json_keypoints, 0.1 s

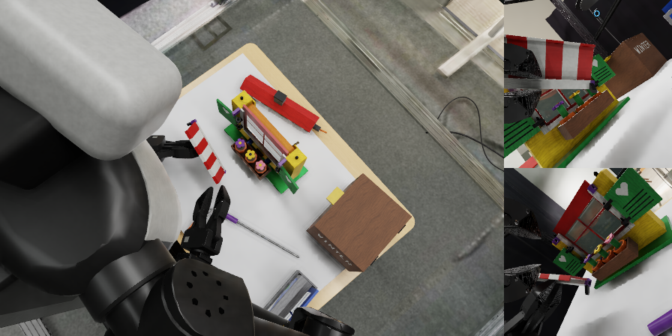R 162 -35 194, 75 61 -25, -62 50 -60, 35. L 210 91 129, 78 -62 3, 42 49 -77, 14. Camera 117 -236 1142, 15 19 -97, 78 -62 0
{"right": {"points": [72.0, -108.9, 224.0, 178.6, -48.9, 210.2, 144.9, -21.4, 177.3]}, "left": {"points": [115.9, 166.0, 125.0, 216.8, 99.6, 115.6, 202.6, 83.1, 141.7]}}

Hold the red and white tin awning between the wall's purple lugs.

{"right": {"points": [73.5, -109.0, 224.5, 179.9, -48.4, 211.3, 145.8, -20.9, 177.9]}, "left": {"points": [125.6, 161.5, 140.2, 219.6, 86.5, 146.5, 208.8, 76.8, 160.3]}}
